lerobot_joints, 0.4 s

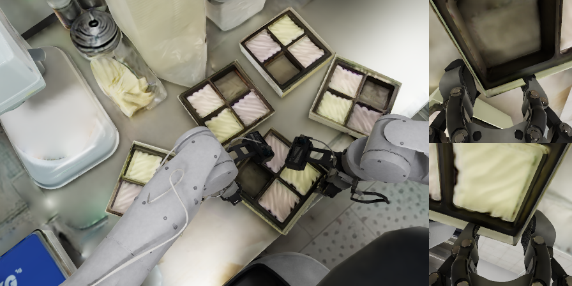R joints -136 -24 108 -134 -29 8 62, 195 -297 33, 11 20 -97, 42 -90 -14, 56. L joints 13 -96 7 -65 17 -25 -67, 316 -125 30, -15 -16 -98, -98 13 13, 57. Camera 225 -2 881, 22 -18 -96, -64 -77 0
{"right_j1.pos": -136.2, "right_j2.pos": -23.9, "right_j3.pos": 108.4, "right_j4.pos": -133.9, "right_j5.pos": -29.0, "right_j6.pos": 8.1, "right_j7.pos": 62.3, "right_grip.pos": 46, "left_j1.pos": 13.5, "left_j2.pos": -95.9, "left_j3.pos": 6.5, "left_j4.pos": -65.4, "left_j5.pos": 17.4, "left_j6.pos": -24.6, "left_j7.pos": -66.9, "left_grip.pos": 47}

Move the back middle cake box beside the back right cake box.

{"right_j1.pos": -133.8, "right_j2.pos": -17.9, "right_j3.pos": 108.8, "right_j4.pos": -130.2, "right_j5.pos": -26.7, "right_j6.pos": -2.7, "right_j7.pos": 62.1, "right_grip.pos": 45, "left_j1.pos": 15.1, "left_j2.pos": -90.4, "left_j3.pos": 5.4, "left_j4.pos": -76.9, "left_j5.pos": 16.7, "left_j6.pos": -8.2, "left_j7.pos": -68.0, "left_grip.pos": 46}
